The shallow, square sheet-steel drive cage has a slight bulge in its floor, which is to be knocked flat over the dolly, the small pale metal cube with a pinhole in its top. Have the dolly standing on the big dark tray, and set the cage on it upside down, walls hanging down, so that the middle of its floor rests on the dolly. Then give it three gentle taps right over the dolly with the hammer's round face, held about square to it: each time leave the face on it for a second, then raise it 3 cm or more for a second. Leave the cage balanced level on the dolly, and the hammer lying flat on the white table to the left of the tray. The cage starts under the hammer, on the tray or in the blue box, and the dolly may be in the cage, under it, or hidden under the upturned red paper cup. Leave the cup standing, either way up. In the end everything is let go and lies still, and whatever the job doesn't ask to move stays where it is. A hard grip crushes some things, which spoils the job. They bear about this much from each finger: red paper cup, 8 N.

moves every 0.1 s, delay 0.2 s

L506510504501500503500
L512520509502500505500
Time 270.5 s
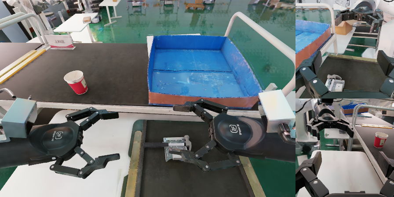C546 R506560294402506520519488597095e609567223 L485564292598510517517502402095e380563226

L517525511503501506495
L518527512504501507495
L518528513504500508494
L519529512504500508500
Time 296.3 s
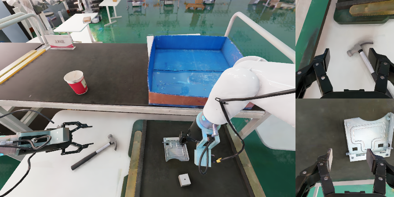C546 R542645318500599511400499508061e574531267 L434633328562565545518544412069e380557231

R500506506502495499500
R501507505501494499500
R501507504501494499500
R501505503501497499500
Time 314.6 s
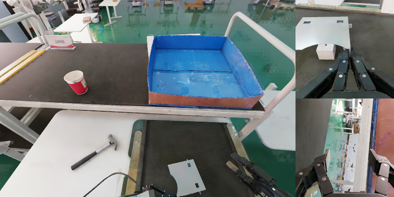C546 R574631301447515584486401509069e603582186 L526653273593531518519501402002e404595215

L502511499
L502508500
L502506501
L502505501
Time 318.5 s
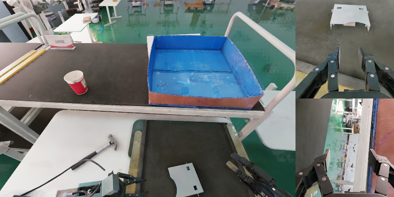C546 R574631301447515584486401509069e603582186 L491652284587545520525494403036e389580219

L483498515499497505506
L477500519497495507506
L471498528498494509500
L483499517500496505500
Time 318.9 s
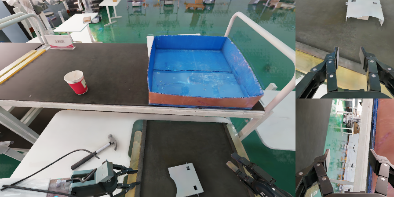C546 R574631301447515584486401509069e603582186 L482651292582552523531493405041e385574222

L483501515500496506506
L476504518498494508506
L470502527499493510500
L471503525499493510506
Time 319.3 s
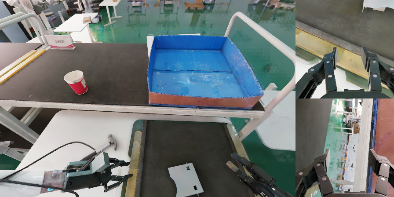C546 R574631301447515584486401509069e603582186 L474652299574561527539494408047e382568224

L471501524500493510506
L470501524500493510500
L482500516500497506500
L483498516501498506505
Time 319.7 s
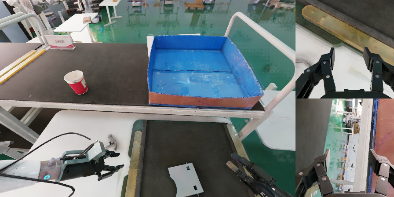C546 R574631301447515584486401509069e603582186 L462654309562571533549498413053e380562228

L477498519500495508500
L473496525501495510500
L482497516501498506500
L484497514501498506500
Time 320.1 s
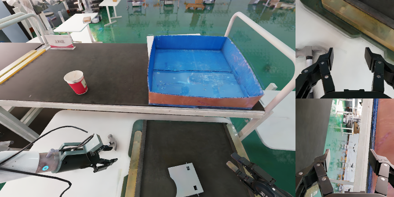C546 R574631301447515584486401509069e603582186 L452654316551577537555503416057e380558231

L480498516501496508500
L479494521502497508500
L484496516501498506500
L487500513500498505507
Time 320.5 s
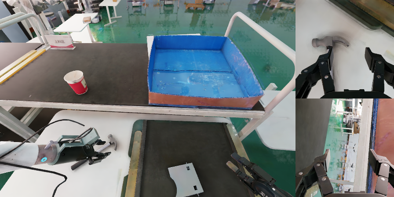C546 R574631301447515584486401509069e603582186 L444653323542582540557510419057e381555234

L490503509500499505507
L492502508501499504505
L494501507501499502500
L496500506500499502500
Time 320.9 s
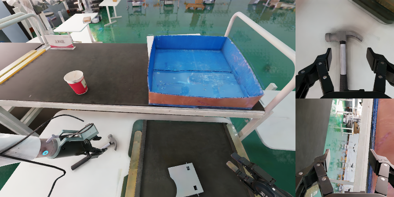C546 R574631301447515584486401509069e603582186 L439654327535584541559514420064e383553237

L496500506
L496500506501499502500e503504502
L495501505
L498501503500500501500
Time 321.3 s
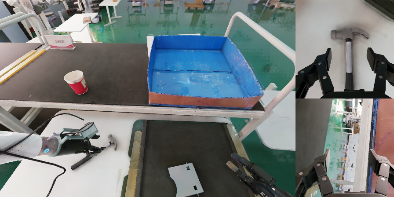C546 R574631301447515584486401509069e603582186 L436655329532585542560516422064e384553238

hold
L502498502
L502498502
L502498501
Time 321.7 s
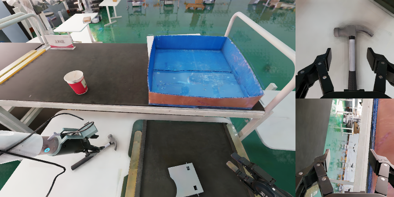C546 R574631301447515584486401509069e603582186 L435656329531585542560517422064e384554239

L502498501
L502498501
L501499501
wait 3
L500506500500500500484
L500512500500500500484
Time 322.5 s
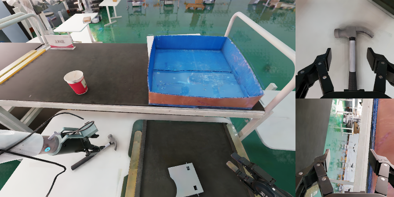C546 R574631301447515584486401509069e603582186 L435655330531585542560517422064e384555239

L501520499500500500473
L501522499500500500482
L500515499500501500489
L499513499
